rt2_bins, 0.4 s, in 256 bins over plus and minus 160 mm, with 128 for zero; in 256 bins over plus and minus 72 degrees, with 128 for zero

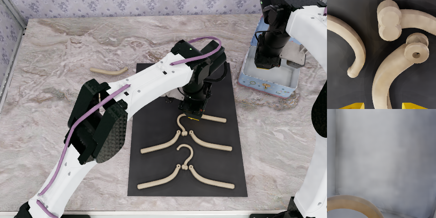R 460 -293 95, 21 -13 -97, -94 24 -23, 8. L 324 -92 38, -7 -21 -98, 92 -40 2, 24. Camera 1 -1 704, 44 2 -90, 0 -100 -2

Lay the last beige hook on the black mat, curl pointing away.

0 138 171 126 132 127 143 255 133 143 154 129 123 132 189
